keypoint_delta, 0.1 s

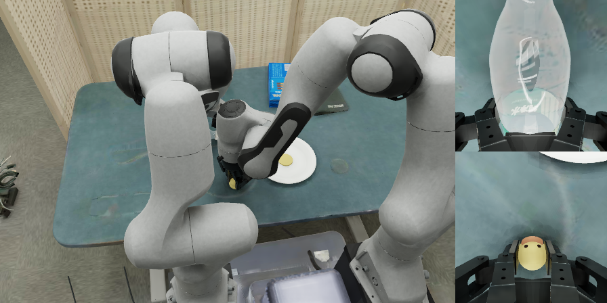R 19 1012 665, 3 100 -1, 69 -3 -72, 27. L -154 1006 861, -42 91 3, -7 0 -100, 57. Camera 1033, 0 79 61, 100 0 0

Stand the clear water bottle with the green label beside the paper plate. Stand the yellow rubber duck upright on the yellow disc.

R499495500511500481475502519 L501497501503499538497499459
